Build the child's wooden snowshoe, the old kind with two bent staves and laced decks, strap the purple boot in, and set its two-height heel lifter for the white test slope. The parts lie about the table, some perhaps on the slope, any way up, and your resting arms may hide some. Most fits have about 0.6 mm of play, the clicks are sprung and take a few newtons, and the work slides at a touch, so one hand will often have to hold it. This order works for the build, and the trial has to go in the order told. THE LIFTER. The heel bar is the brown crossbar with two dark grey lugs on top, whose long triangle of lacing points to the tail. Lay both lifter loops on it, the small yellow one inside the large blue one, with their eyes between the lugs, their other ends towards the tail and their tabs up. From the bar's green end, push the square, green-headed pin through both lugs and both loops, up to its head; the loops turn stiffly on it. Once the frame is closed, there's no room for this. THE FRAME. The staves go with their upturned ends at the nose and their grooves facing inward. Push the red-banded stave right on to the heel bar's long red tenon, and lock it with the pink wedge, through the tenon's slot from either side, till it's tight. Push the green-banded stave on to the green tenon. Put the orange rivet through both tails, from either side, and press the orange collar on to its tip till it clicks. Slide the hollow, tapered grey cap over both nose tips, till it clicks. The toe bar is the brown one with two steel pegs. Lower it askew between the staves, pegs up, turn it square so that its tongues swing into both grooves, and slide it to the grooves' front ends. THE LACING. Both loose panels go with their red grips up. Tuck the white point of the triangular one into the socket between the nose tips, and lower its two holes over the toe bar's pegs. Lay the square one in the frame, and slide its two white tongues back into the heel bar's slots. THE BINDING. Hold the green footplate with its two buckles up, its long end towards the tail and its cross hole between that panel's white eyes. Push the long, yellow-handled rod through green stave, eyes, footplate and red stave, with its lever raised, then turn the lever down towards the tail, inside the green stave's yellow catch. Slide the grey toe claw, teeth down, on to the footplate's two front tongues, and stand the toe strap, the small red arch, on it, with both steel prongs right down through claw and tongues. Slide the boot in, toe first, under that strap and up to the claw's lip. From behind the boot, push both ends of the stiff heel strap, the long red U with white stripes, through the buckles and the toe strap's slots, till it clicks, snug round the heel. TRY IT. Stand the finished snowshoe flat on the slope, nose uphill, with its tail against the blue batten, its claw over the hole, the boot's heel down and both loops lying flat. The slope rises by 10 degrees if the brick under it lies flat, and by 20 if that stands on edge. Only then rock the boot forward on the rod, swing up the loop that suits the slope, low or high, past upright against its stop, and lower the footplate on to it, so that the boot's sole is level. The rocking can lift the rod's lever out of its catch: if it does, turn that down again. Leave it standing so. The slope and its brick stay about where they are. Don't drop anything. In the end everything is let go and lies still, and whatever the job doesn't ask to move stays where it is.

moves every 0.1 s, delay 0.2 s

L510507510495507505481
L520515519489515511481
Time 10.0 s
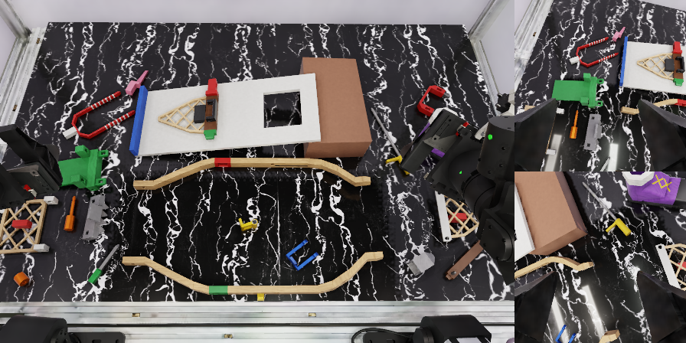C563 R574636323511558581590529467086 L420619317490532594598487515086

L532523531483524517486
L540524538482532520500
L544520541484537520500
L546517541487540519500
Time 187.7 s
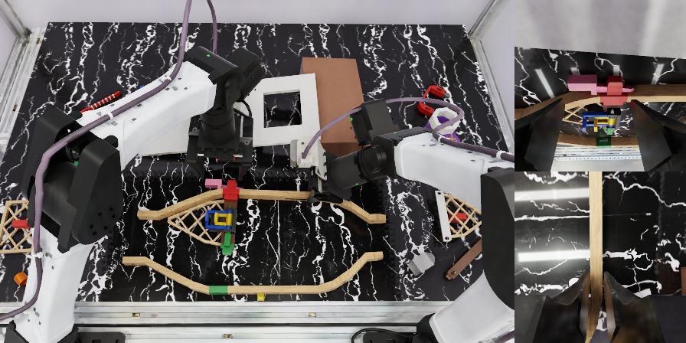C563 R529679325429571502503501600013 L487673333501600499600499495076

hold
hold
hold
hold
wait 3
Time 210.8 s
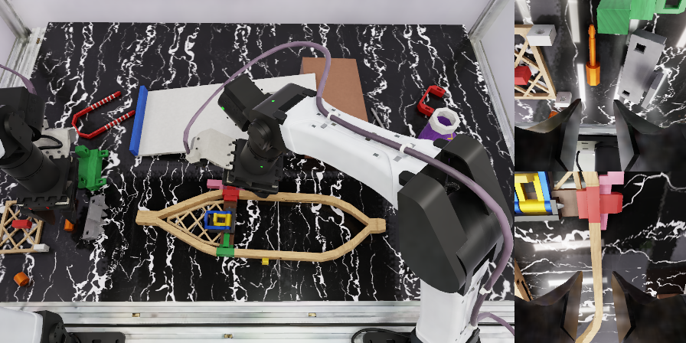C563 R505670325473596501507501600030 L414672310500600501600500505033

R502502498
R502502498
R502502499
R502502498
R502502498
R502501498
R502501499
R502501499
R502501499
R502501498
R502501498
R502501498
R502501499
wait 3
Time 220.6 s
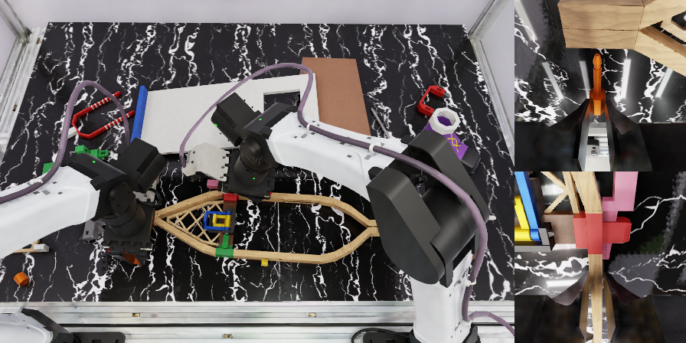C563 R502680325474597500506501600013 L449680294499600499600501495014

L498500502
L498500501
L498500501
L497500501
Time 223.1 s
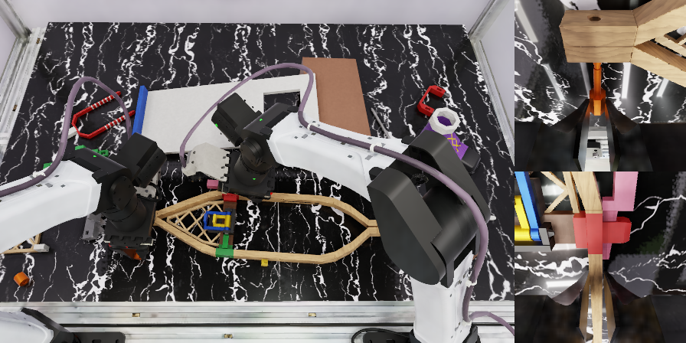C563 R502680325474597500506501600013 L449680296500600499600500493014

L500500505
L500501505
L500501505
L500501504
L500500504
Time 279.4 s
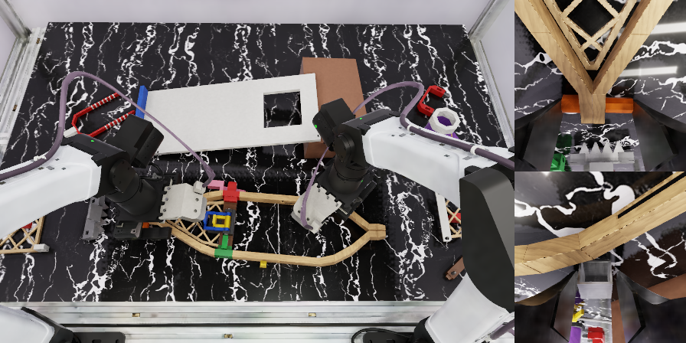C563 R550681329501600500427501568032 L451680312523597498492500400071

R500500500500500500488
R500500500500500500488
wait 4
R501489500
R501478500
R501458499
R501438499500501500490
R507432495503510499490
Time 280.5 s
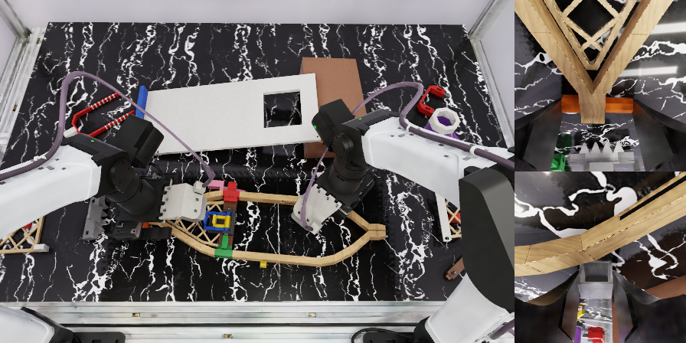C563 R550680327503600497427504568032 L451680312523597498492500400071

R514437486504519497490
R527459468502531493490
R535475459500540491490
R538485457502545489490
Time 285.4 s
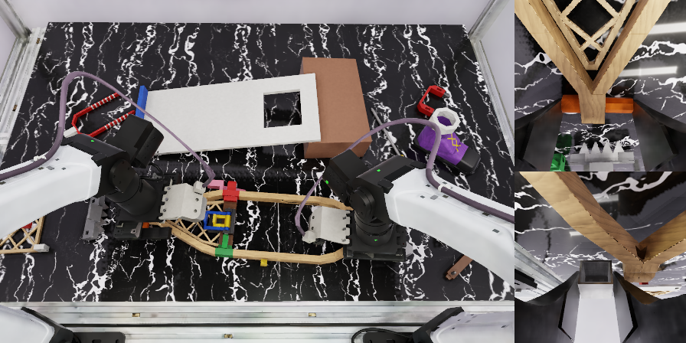C563 R566675296525597495513502599032 L451680312523597498492500400071

R496500503
R497501502
hold
hold
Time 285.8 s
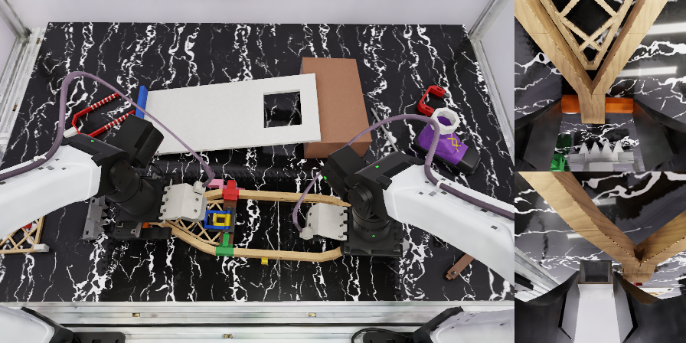C563 R565674297523597496511501599032 L451680312523597498492500400071

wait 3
R504499496
R507498492
R513497492
R519495493
R518497497
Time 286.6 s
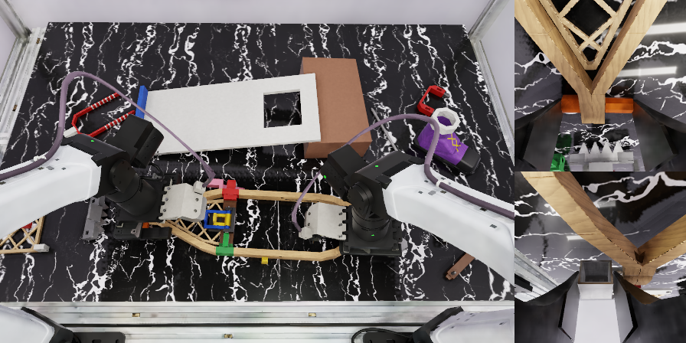C563 R565674298521598497511501599032 L451680312523597498492500400071

R515500499498500497490
R511502500497499497490
R508502499497499497490
R507501502498499497490
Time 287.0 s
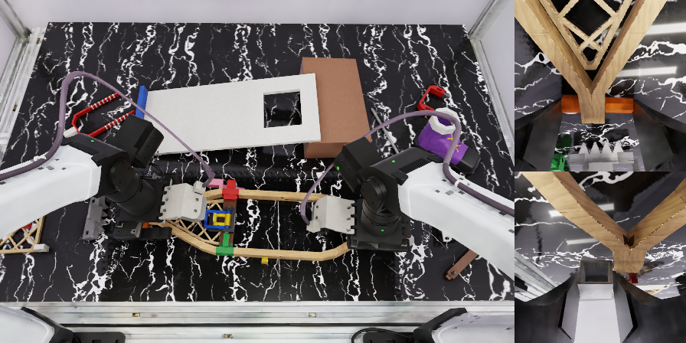C563 R568673300519598498512500599032 L451680312523597498492500400071

R506499504499499497490
R505498507
R506498508
R506498507
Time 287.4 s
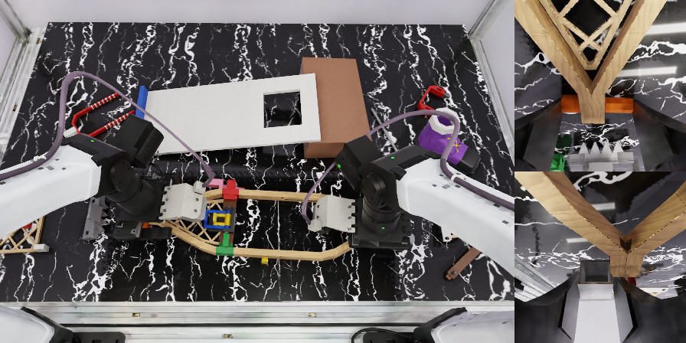C563 R568674301520598497511501599032 L451680312523597498492500400071

R506498504499500497490
R506498501499500497490
R506498499499500497490
R506498497499500497490
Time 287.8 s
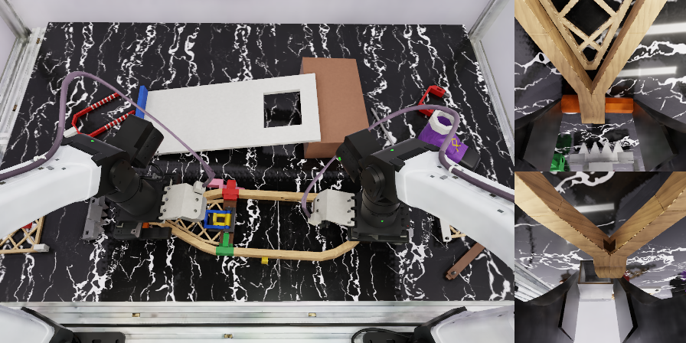C563 R568674304519598497511501599032 L451680312523597498492500400071

R506498497499500497490
R506498497499500497490
R505498497499500497490
R504498497
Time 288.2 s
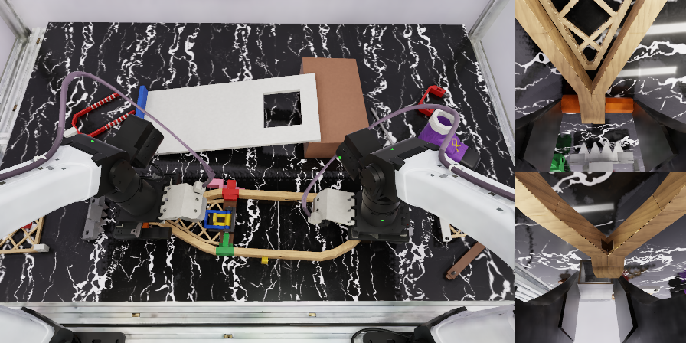C563 R568674304520598497511501599032 L451680312523597498492500400071

R503498496
R502499497
R501499497
hold
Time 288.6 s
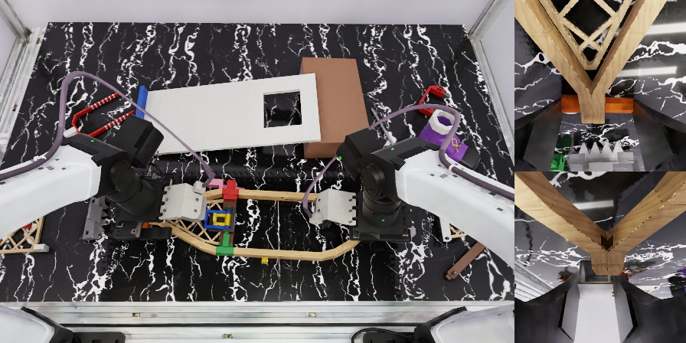C563 R569674303521598496511501599032 L451680312523597498492500400071

hold
hold
hold
hold
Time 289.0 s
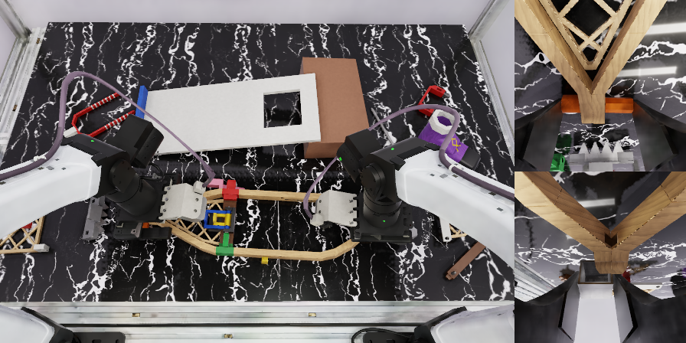C563 R570674303522597496511502599032 L451680312523597498492500400071

R498500503501499500490
R497500506501498500490
R497500508 L499500500
R497500510502497499490
R496501511502496499490
R496501511502495499490
R496501510502496500490
R496501509502497500490
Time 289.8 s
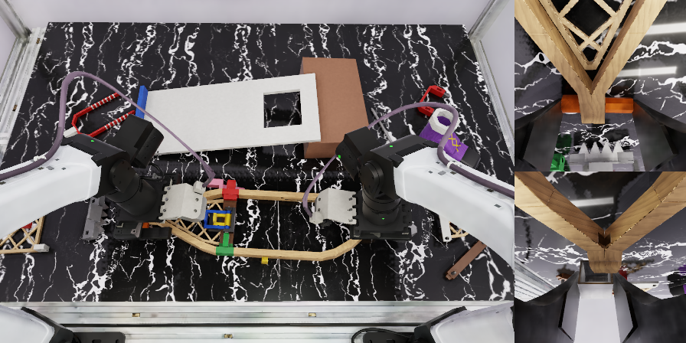C563 R570673304523597496510502600032 L451680312523597498492500400071

R496501507502497501490
R496501506502497501490
R496501506502497501490
R496501506
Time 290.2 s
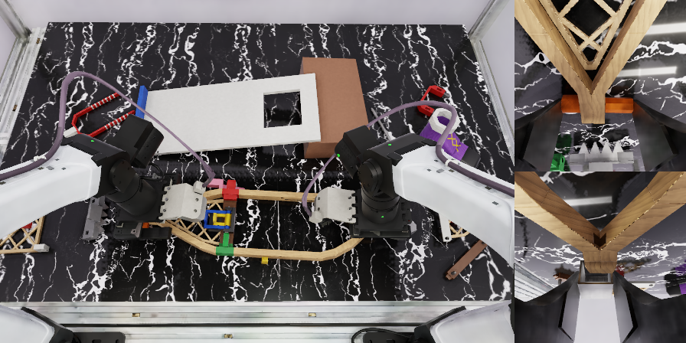C563 R570673305524597497509501600032 L451680312523597498492500400071

R496501505
R497501504
R498501502
hold
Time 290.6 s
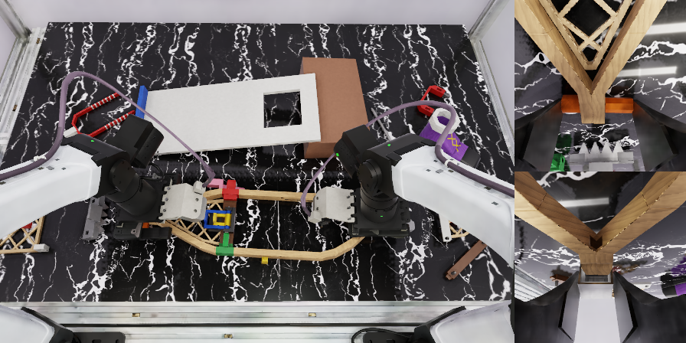C563 R569674306523597499507500600032 L451680312523597498492500400071

hold
hold
hold
R499500499
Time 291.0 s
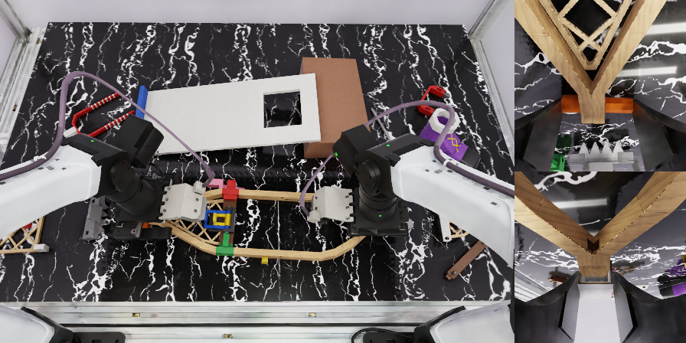C563 R569674307523597499506500600032 L451680312523597498492500400071

R497500499
R496500499
R496500500
R496501500
R496501499
R497501499
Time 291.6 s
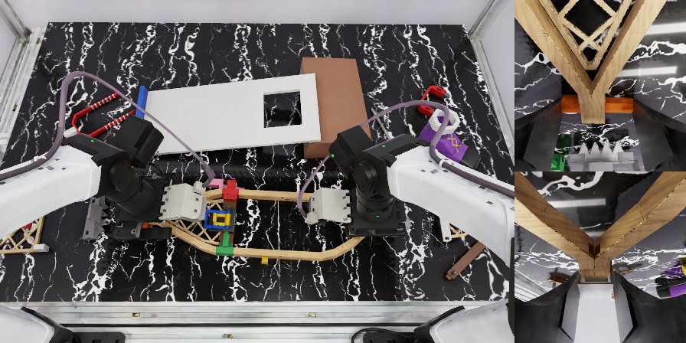C563 R567674307523597499504500600032 L451680312523597498492500400071

R498500499
hold
hold
hold
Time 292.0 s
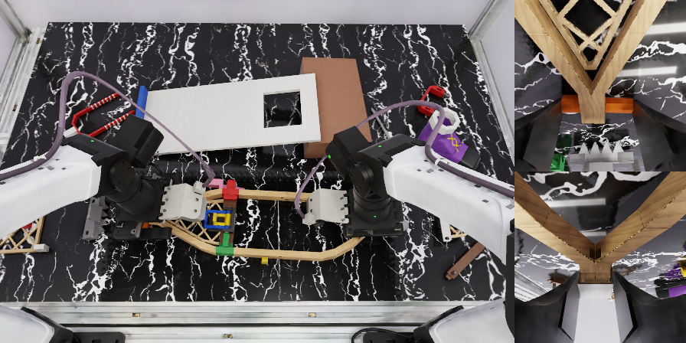C563 R567674307523597499504500600032 L451680312523597498492500400071

R491502502501502503490 L505499501500501498490
R484504505502501506490 L510498502501502496490
R481505505501500506490 L510498502501502496490
R481505504501500505490 L509498503501501496490
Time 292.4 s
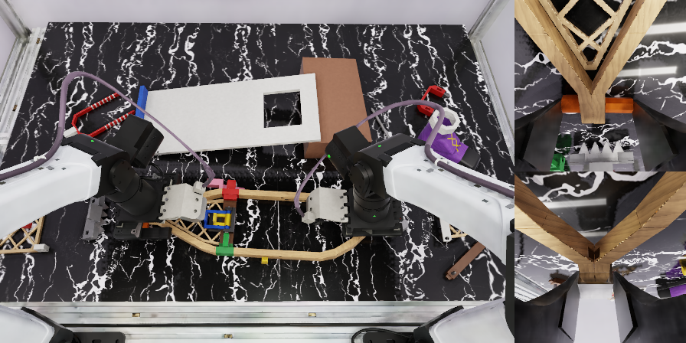C563 R566674307523597500505499600032 L451680312523597498492500400071

R481505504501501505490 L509498503501501496490
R481505503501501505490 L509498503501501496490
R481505504501501507490 L513496504501502494490
R480505506502500509490 L517495505502502492490
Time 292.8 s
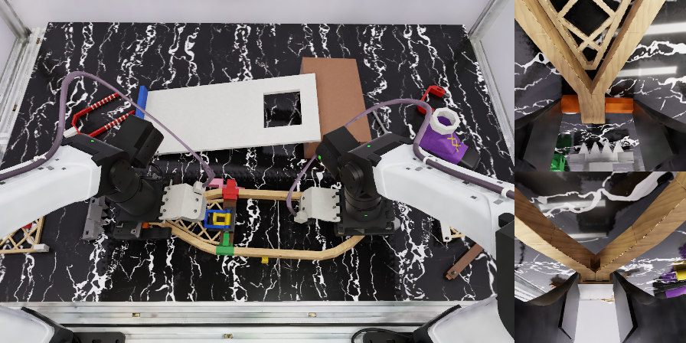C563 R562675308523597500505499600032 L451680312523597498492500400071

R478505507502500510490 L521494506502503490490
R475506509503500512490 L526493507503503488490
R475506509503500512490 L525493507503503488490
R475506508503499512490 L525493507503503488490
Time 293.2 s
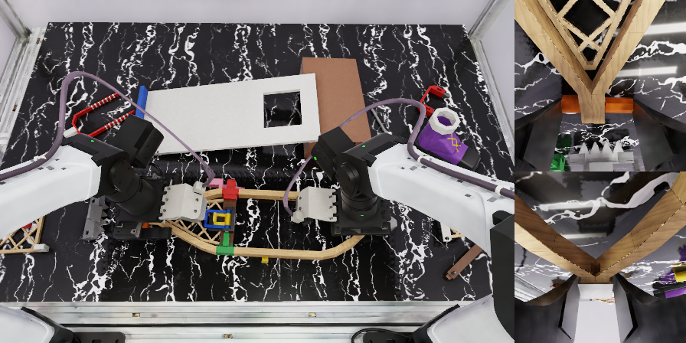C563 R562675308523597499505499600032 L451680312523597498492500400071

R481504506502500510490 L520494506502503491490
R486503504501500507490 L515496505502502493490
R489503503501500506490 L512497504501501494490
R492502502500500504490 L509497503501501495490
R494502500500500503490 L507498502501501497490
R497501499500501502490 L504498502500500498490
R500501498499501501490 L502499501500500499490
R502500498499501500490 L499500500500500500490
R502500498
R501500498
R501500498
R501500498
R501500498
R501500498
R501500498
R501500498
R500500497
R500500497
R501500498
R501500498
R501500498
R501500498
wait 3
R501500499500500500514
R501500499500500499514
R501500499500500499513
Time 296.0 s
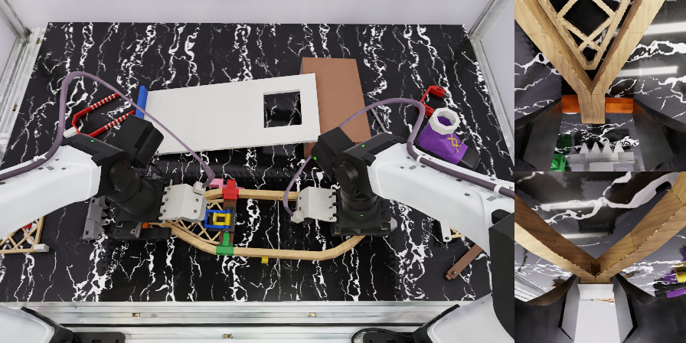C563 R562675307523597499506500600032 L451680312523597498492500400071

hold
hold
hold
hold
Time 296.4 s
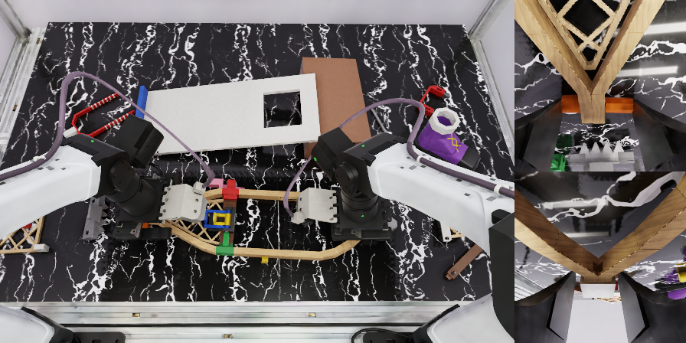C563 R562675307523597498506501600045 L451680312523597498492500400071

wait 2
R497491501
R495481501
R494468500501503501500
R493458500502506502500
R503463495503519503500
R514473488503531503500
R523485483502541503500
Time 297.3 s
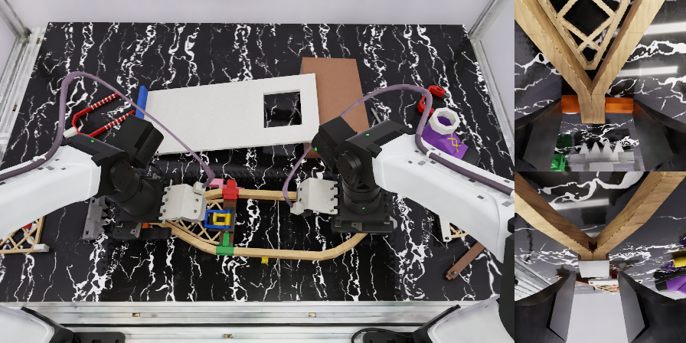C563 R561666308522598500512497599045 L451680312523597498492500400071

R528489483503547503500
R526491485504549504500
R524491485505549504500
R523494485505549504500
